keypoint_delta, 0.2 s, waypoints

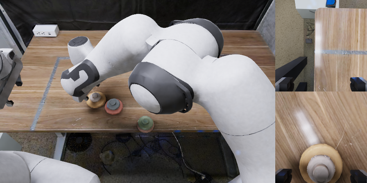R -210 710 561, -1 100 1, 44 0 90, 78. L -441 558 432, 0 100 0, -2 0 100, 77. Camera 781, 0 79 62, 100 0 0

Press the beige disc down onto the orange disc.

R529442486515500499493501498 L500500500500500504500500495
